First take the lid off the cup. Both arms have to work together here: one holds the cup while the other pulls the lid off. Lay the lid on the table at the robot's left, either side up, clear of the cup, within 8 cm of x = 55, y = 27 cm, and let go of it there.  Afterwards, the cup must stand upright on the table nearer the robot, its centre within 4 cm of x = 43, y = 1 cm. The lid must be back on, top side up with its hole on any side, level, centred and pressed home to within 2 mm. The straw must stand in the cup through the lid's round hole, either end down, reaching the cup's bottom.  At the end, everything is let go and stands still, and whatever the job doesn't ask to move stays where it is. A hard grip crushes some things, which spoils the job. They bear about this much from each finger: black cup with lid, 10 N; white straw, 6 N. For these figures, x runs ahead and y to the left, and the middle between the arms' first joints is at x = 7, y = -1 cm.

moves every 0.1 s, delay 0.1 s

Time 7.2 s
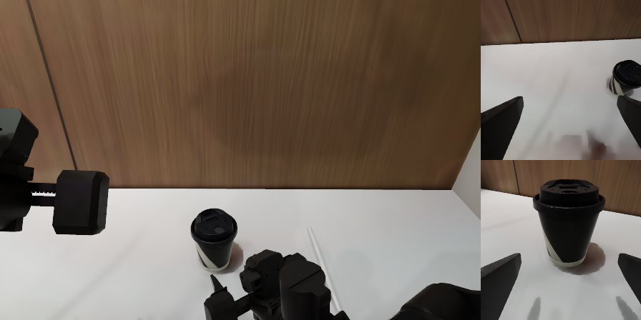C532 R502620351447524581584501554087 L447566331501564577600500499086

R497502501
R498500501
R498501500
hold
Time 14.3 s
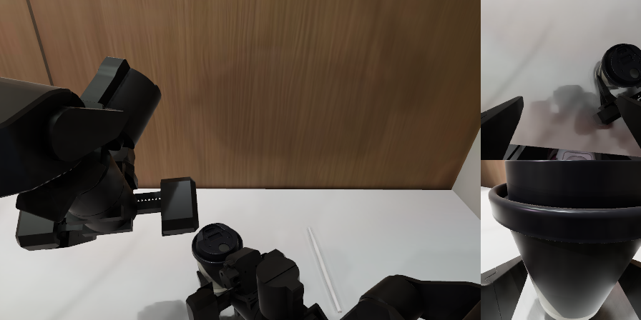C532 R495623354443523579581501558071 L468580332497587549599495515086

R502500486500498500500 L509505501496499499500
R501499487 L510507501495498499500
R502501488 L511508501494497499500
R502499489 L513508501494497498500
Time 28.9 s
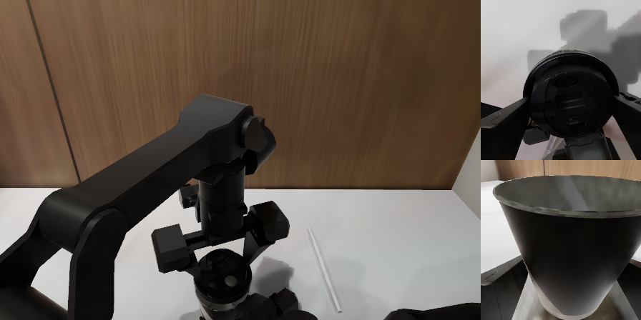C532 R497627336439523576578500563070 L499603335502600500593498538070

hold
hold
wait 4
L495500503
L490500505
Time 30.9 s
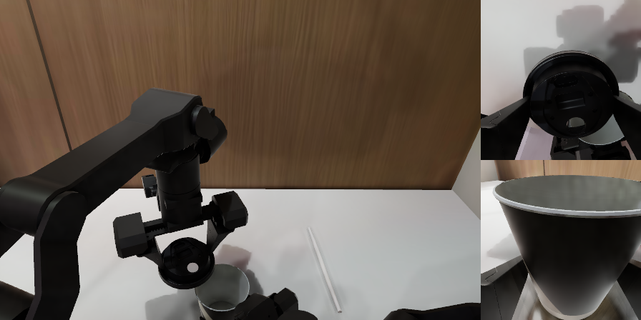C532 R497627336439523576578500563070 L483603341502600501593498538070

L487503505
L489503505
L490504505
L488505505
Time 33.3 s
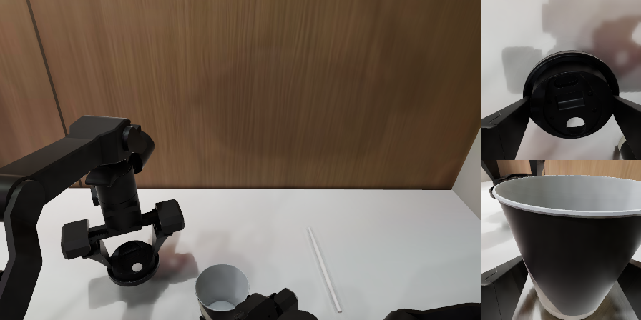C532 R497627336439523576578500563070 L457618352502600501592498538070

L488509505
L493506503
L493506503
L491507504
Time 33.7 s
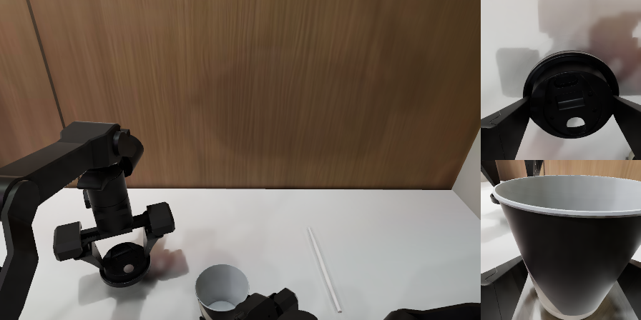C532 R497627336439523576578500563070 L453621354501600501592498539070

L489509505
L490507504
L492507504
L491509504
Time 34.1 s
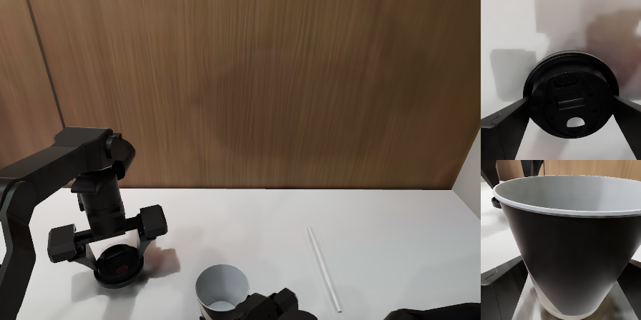C532 R497627336439523576578500563070 L449624355501600501592498538070

L490510505
L491509504
L492508504
L494510503
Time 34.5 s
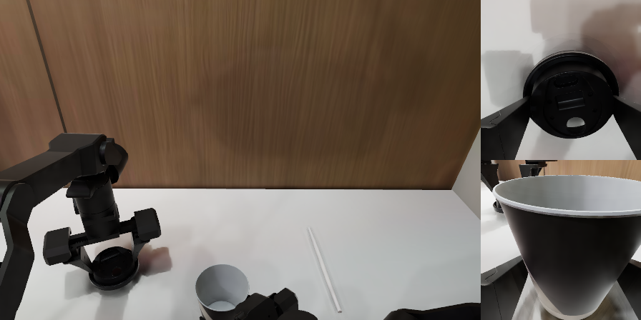C532 R497627336439523576578500563070 L445628357501600501592498538070

L494510503
L495509502
L495508502
L498505501
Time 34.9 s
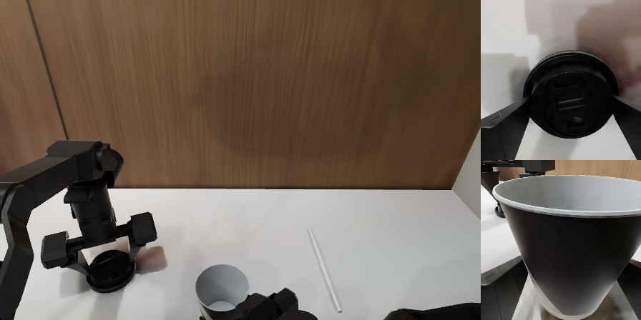C532 R497627336439523576578500563070 L443631358501600501592498538070

L499502500500500501514
L500501500500500501514
L500501500499500500508
hold
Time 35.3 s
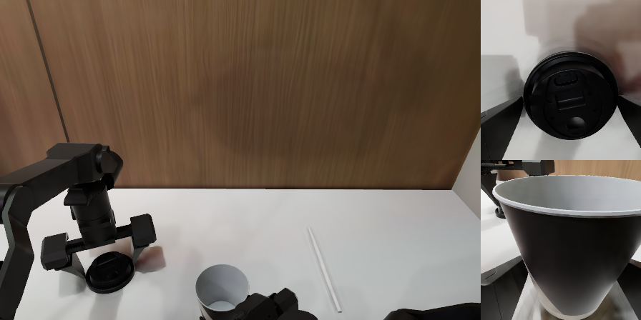C532 R497627336439523576578500563070 L443632358501600501592499538083

hold
hold
hold
L500496500
L500493500
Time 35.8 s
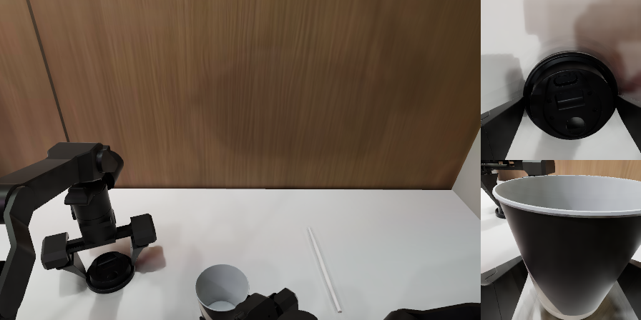C532 R497627336439523576578500563070 L443632358501600500592499538083

L500487499
L500483499
L500483500
L500489500
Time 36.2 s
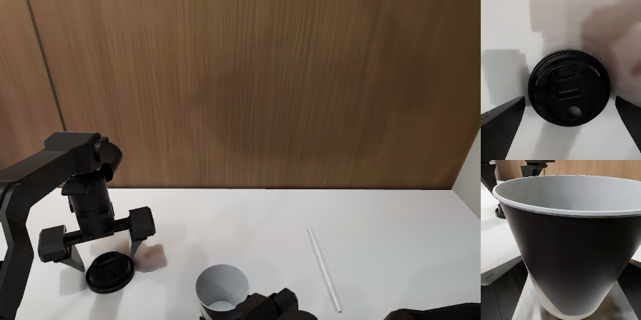C532 R497627336439523576578500563070 L443626358501600500592499538083

L500494500
hold
hold
hold
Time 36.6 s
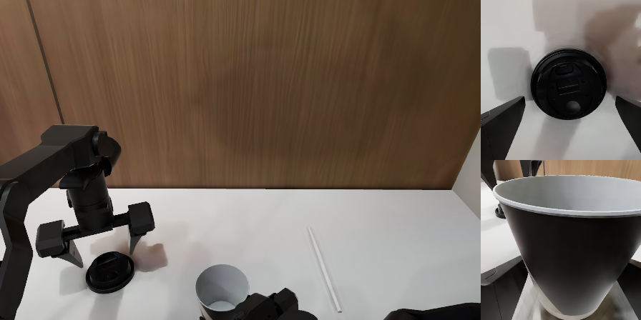C532 R497627336439523576578500563070 L443624358501600500592499538083

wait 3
L500503500
L500506500
L501507501
L501506500
L500505500
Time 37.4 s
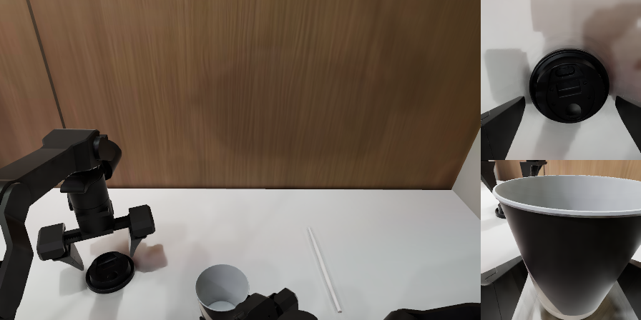C532 R497627336439523576578500563070 L443626358501600500592499538083

L500505500
L499504500
L500504501
L500504501
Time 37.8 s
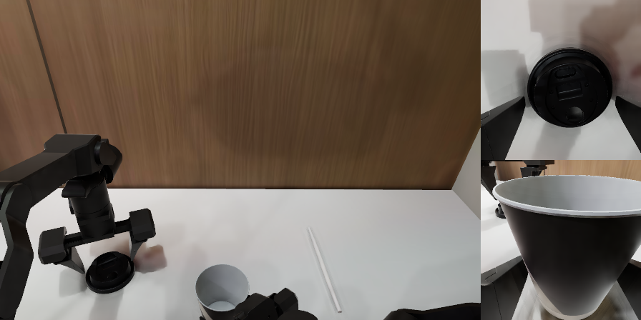C532 R497627336439523576578500563070 L443628358501600500592499538083

L500504501
L500505500
L500505500
L500505500
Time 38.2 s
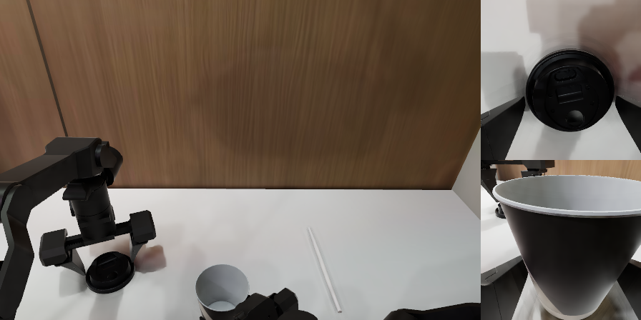C532 R497627336439523576578500563070 L443630358501600500592499538083

L500505500
L500505501
L499504500
L499502500
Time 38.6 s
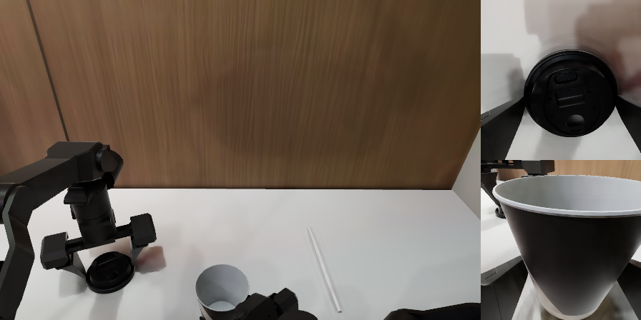C532 R497627336439523576578500563070 L443631358501600500592499538083

hold
hold
hold
L501501501500500500486
L500500501501500500486
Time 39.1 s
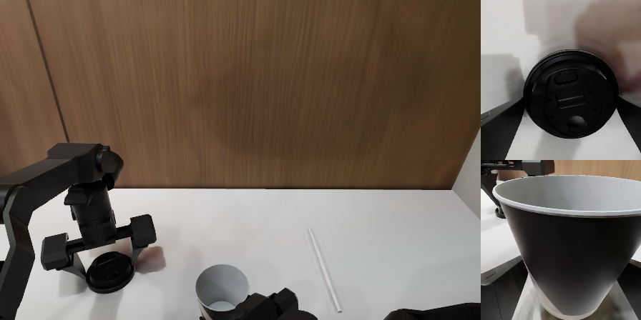C532 R497627336439523576578500563070 L443632358501600500592499538079

L500500500500500500495
hold
hold
hold
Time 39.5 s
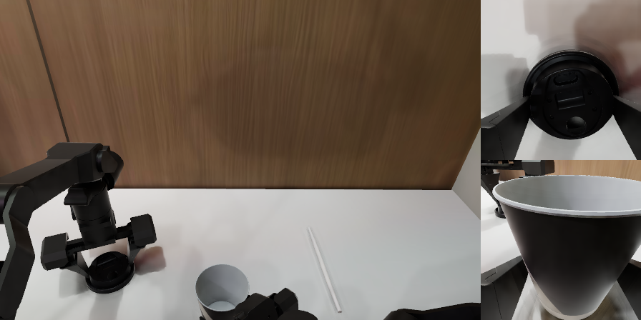C532 R497627336439523576578500563070 L443632358501600500592499538071

L503496500
L505491498
L507490497
L508489497
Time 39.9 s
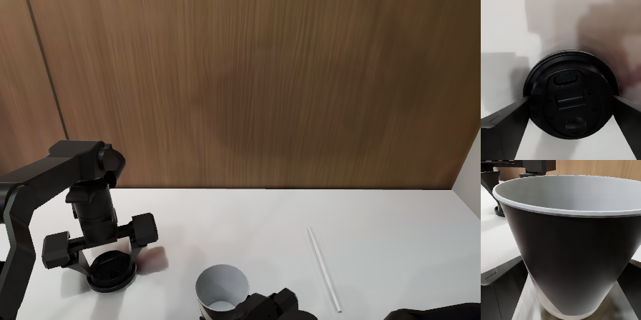C532 R497627336439523576578500563070 L445630357501600500593499538071

L521482491
L534475485
L542472482
L541473482
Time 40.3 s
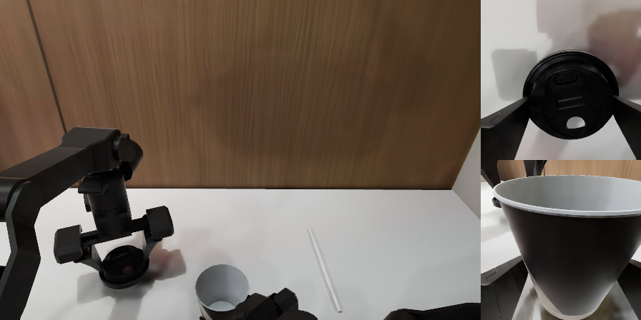C532 R497627336439523576578500563070 L455622353501600500593499538071

L541473482
L541472482
L541472482
L542472482500500499500
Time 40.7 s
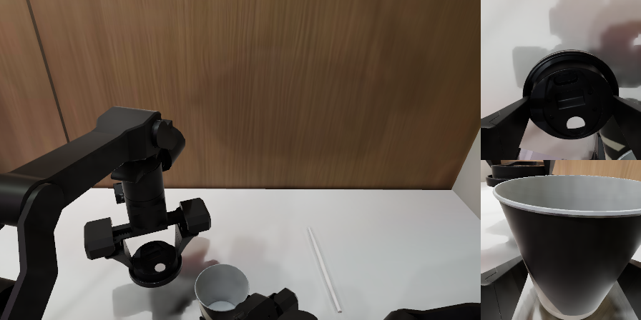C532 R497627336439523576578500563070 L471611346501600500593499538071

L530481487
L518490492
L511495495
L510496496
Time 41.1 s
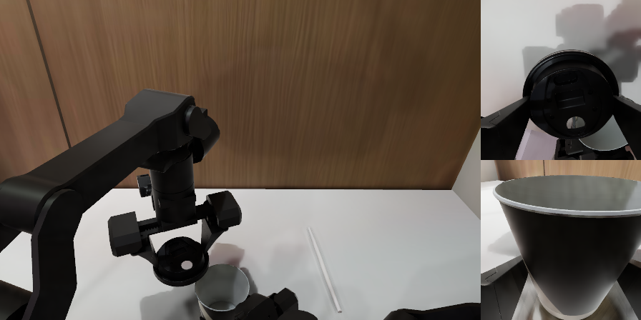C532 R497627336439523576578500563070 L483604342502600500593498538071

L511497495
L511500495
L512500495
L511500496
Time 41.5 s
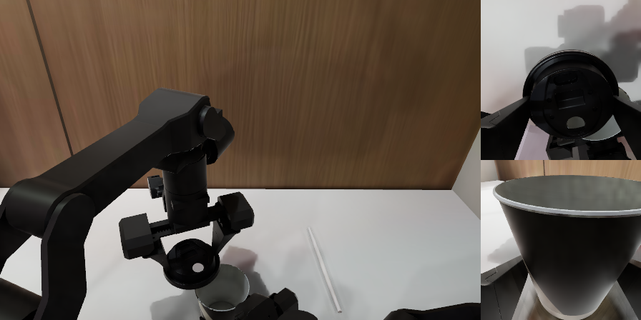C532 R497627336439523576578500563070 L487603340501600500593499538071

L510501496
L509502496
L508503496
L507503497
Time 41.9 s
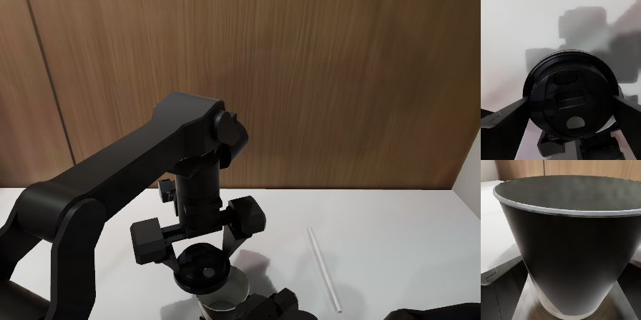C532 R497627336439523576578500563070 L491604338501600500593499538071

L506502497
L506501498
L506501497
L505501498
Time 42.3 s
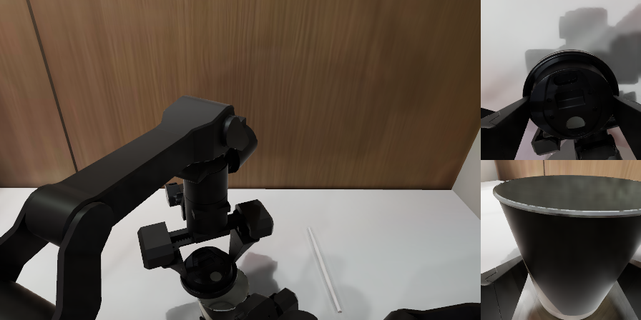C532 R497627336439523576578500563070 L494604337501600500593499538071

L504501498
L504501498
L504501498
L504502498
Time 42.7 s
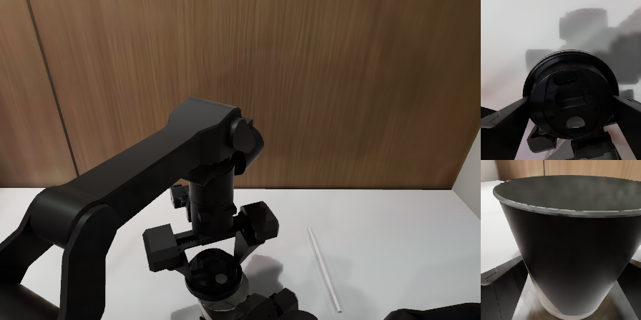C532 R497627336439523576578500563070 L495604336501600500593499538071

L504501499
L504501498
L504501499
L504502498
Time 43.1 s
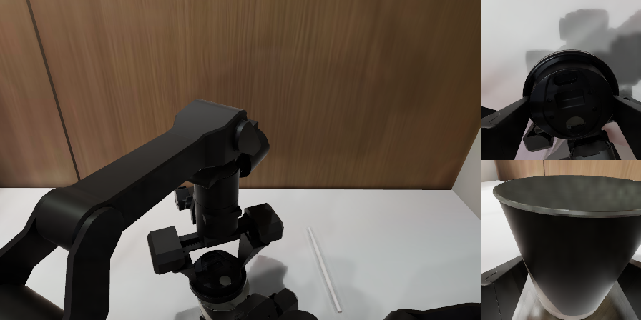C532 R497627336439523576578500563070 L497605336501600500593499538071

L504501498
L503502498
L502501499
hold
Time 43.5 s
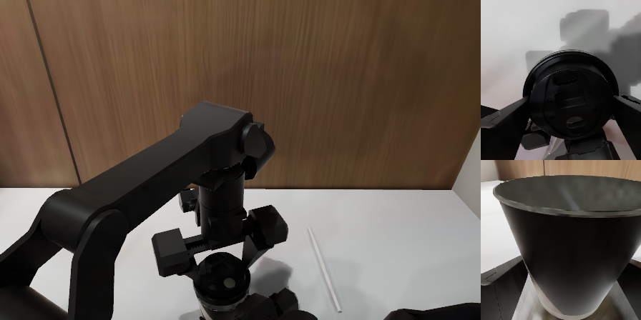C532 R497627336439523576578500563070 L498605335501600500593499538071

hold
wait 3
L501503500
L502506500
L502505500
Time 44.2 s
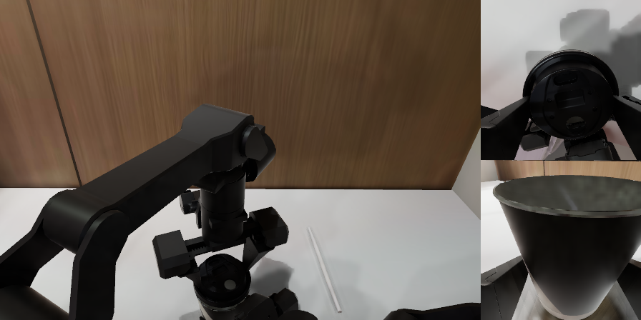C532 R497627336439523576578500563070 L499607335501600500592499538071

L500505500
L500505500
L500505500
L500503500
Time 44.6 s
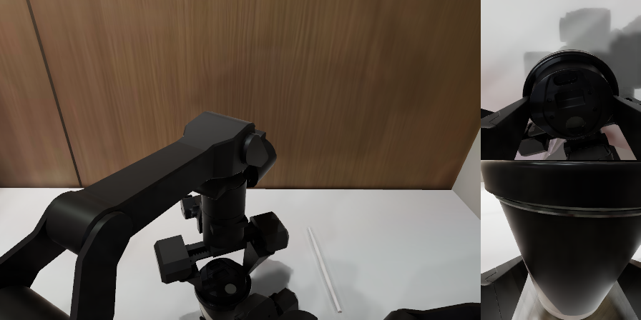C532 R497627336439523576578500563070 L499608335501600500592499538071

L500504500
L500504500
L500505500
L500506500
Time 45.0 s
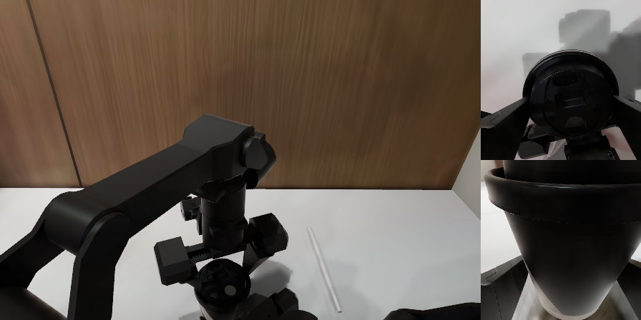C532 R497627336439523576578500563070 L499609335501600501592499538071

L500506499498500499507
L500507499496500499507
L500507500495500499505
L500508499495501500500
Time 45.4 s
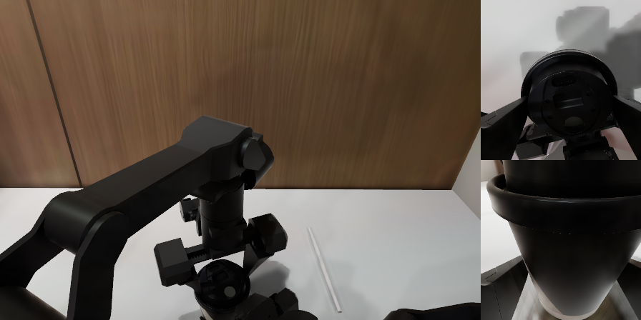C532 R497627336439523576578500563070 L499610335503600500592498538075

L500509499495500500500
L500510499495500500500
L500508498496500501500
L500507498497500501500
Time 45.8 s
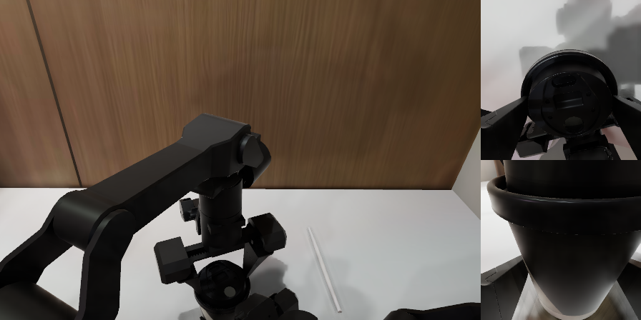C532 R497627336439523576578500563070 L499610335504600496592498538075

L499508499
L499508498
L500508498
L500507499
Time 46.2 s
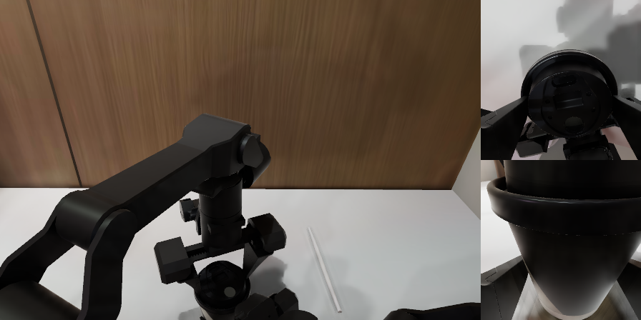C532 R497627336439523576578500563070 L499610335504600495592499538075

L500507499
L500507499
L499507499
L499507499
L500507498
L500507499
R500500500500500500516 L500501499499500501511
R500501500499500500516 L499495499500500501511
R500500500499500500507 L499490499502500501508
L500488500
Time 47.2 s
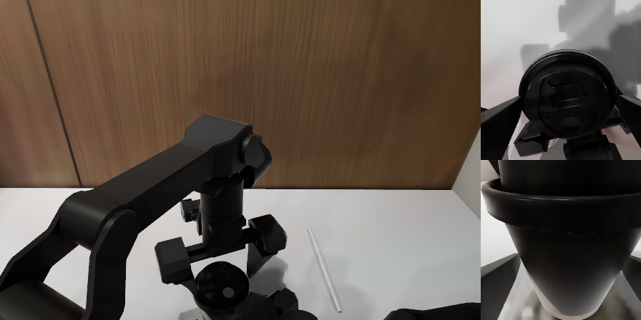C532 R497627336439523575578500563087 L499610335502600494592500538087

R504498496 L500487501503500500500
R508496491 L500488501504500500500
R509496488 L499490500503500500500
R509495488 L500488501504500499500
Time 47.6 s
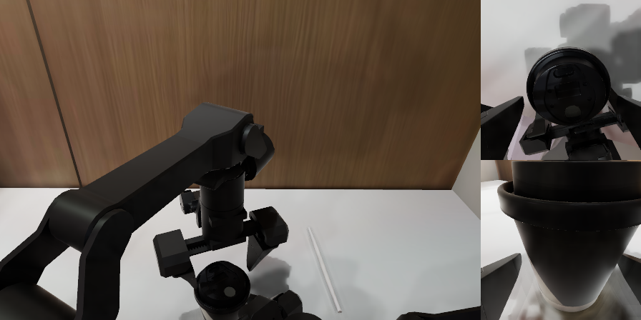C532 R499626334439523575578501563086 L499605335502600498593499538085

R509494489 L500488501504500499500
R506496492 L500492500
R506497493 L496493500505504500500
R507496491 L492491499508508500500
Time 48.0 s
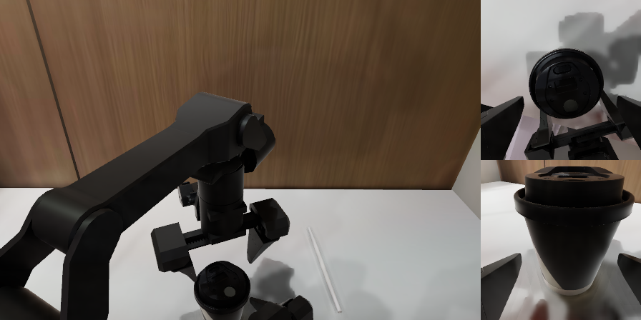C532 R502624330438523575578501563086 L498602335503600503593496537085

R508496490 L490490499510509500500
R508496491 L490491499510509500500
R509495492 L488492497510509500500
R510496492 L488493496510510500500
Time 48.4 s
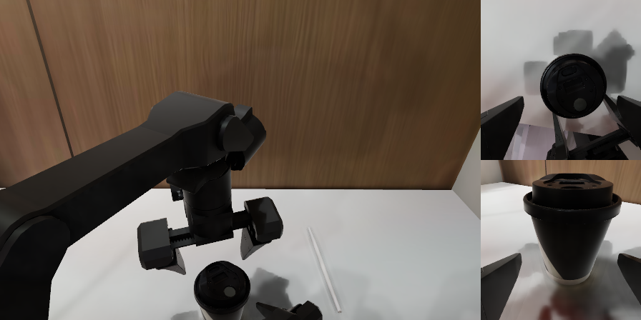C532 R505622327438523575577501563086 L495598335504599516596492525085

R511496494499502499500 L488495496510510500500
R512497495497504498500 L488495495510509499500
R512496497496505498500 L487496495510509499500
R512497500495505499500 L487496495510510500500
